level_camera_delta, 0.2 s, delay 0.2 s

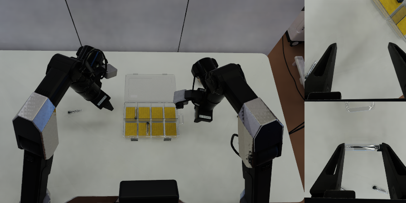R 179 767 328, -14 99 0, 10 1 99, 49. L -136 757 359, 30 95 5, 72 -19 -67, 69. Camera 850, 3 90 43, 100 -4 0

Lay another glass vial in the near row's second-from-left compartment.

R394492480501492517490 L435513506485436518501
